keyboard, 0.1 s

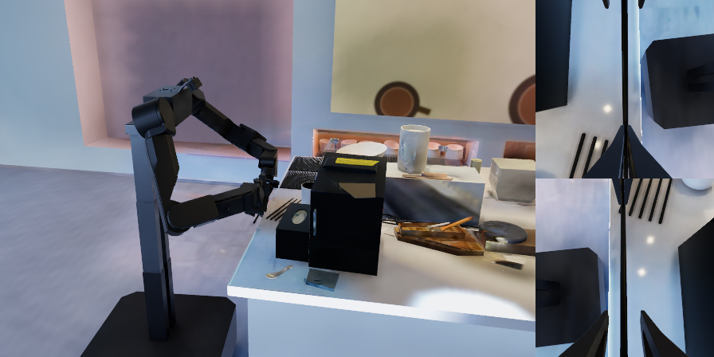R -39 777 1713, 14 82 56, 98 -2 -22, 29. L -12 776 1844, -8 90 -44, -98 1 22, 3. Camera 887, 0 34 94, 100 0 0

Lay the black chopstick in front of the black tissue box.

R> d1 x1 L> x3
